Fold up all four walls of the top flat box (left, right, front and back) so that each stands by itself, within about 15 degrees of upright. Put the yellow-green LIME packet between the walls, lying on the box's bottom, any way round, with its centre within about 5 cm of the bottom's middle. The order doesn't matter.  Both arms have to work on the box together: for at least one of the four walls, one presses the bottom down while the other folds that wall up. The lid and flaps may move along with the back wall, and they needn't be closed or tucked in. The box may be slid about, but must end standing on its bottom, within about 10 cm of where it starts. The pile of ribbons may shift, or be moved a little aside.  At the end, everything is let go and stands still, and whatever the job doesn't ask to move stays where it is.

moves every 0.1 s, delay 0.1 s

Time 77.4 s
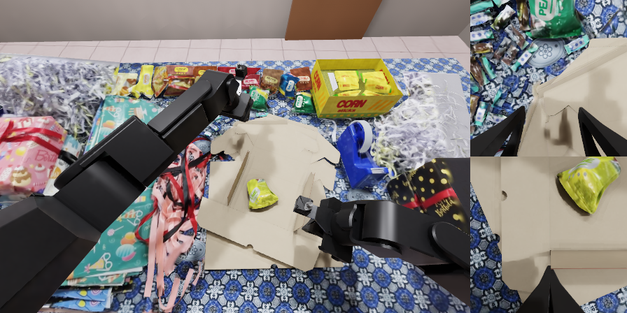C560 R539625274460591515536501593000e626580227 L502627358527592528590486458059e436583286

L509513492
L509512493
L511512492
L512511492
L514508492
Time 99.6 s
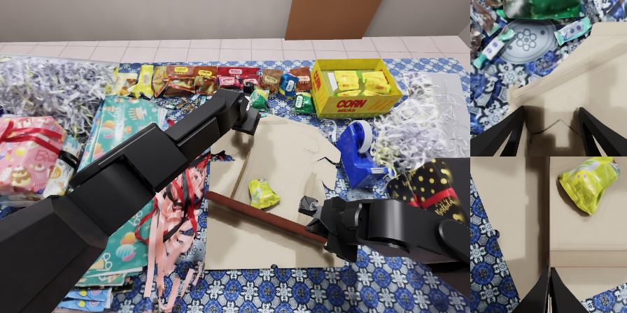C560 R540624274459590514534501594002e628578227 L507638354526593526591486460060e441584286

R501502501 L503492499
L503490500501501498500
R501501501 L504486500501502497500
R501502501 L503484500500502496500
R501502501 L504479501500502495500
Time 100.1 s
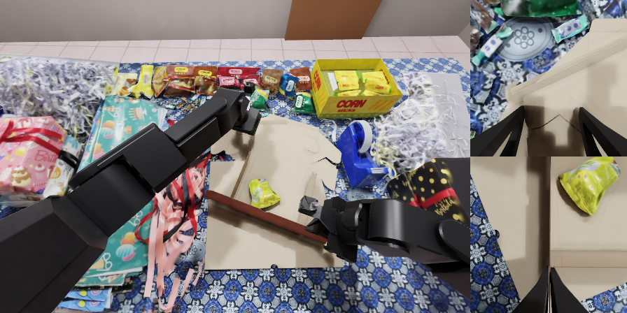C560 R541624274459590514534501594002e628578227 L508637353526593525590485460060e441584286

R501502500 L505476502501502495500
R501502500 L507473502501502495500
L509472502501502494500
L512471501501503494500
L513470501501503494500
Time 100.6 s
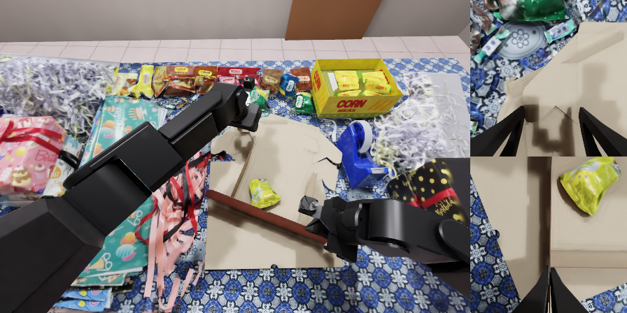C560 R541624274459590514535501594002e628578227 L508632352530593523589481460060e439584286

L506475504501502494500
L499481506501502495500
L493486508501502497500
L490487509
L488487510
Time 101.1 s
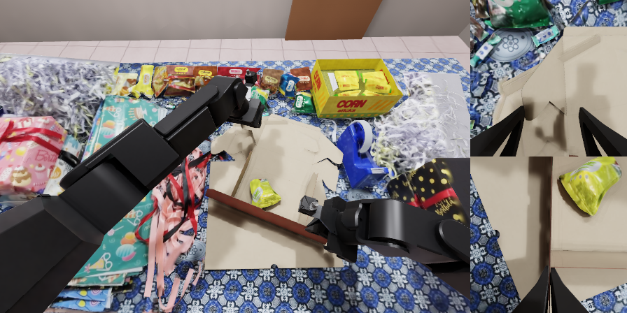C560 R541624274459590514535501594002e628578227 L511627351537591520586474456060e438583286

L486487512502499498500
L485487513502499498500
L485487514503498498500
L486487514503498499500
L487488513502498500500e490491505
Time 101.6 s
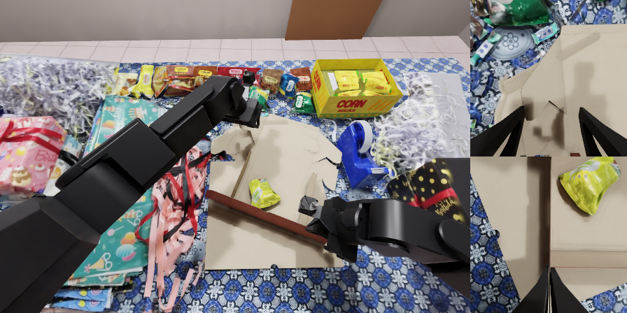C560 R541624274459590514535501594002e628578227 L509627351539590518585473455060e437583286

L489488513503498499500
L489489512503499500500
L489489511
L492489511
L496490508
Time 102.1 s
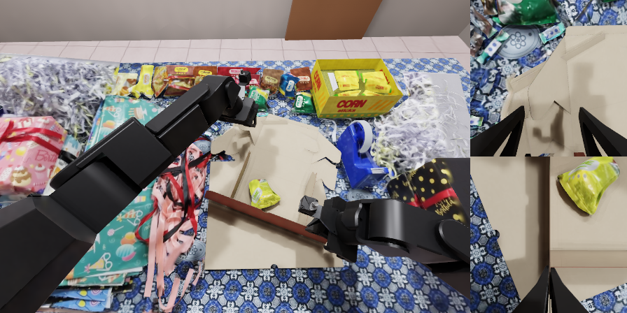C560 R541624274459590514535501594002e628578227 L507627352539590519586473456060e435582286

L499493504
L499497502
L498498502
L499498502
hold
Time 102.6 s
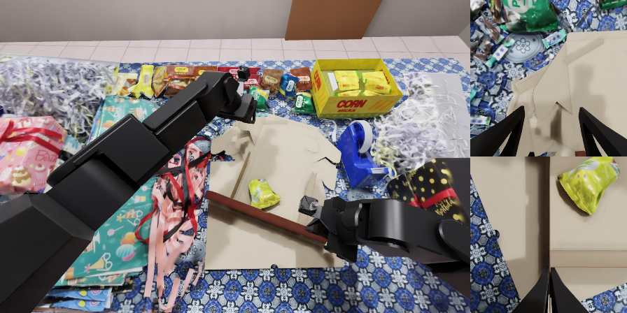C560 R541624274459590514535501594002e628578227 L506625353539590520585473456060e434581286

hold
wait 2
L498513502499500497500
L496525504498502495500
L495531500496499499500
L500527495496497502500
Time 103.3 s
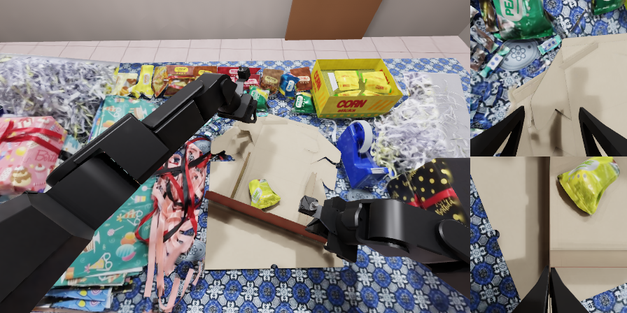C560 R541624274459590514535501594002e628578227 L507628355544587520582469453060e435581287

L517511493
L527503493
L530495492498502500490
L524492490499502501490
L517490493502499506482
